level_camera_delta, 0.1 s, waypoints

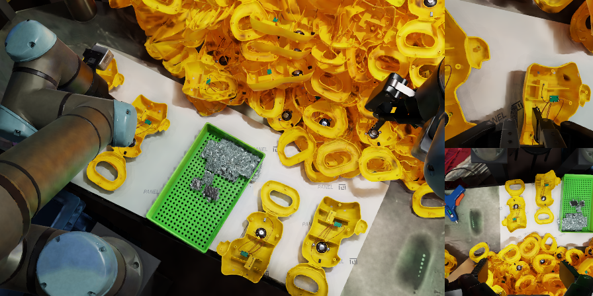R 245 573 201, -1 100 0, -86 0 50, 87. L -222 961 392, 33 94 -5, 85 -32 -42, 20. Camera 998, 0 95 32, 100 0 0

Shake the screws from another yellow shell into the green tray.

R500500500500500500501 L479440504501500500540
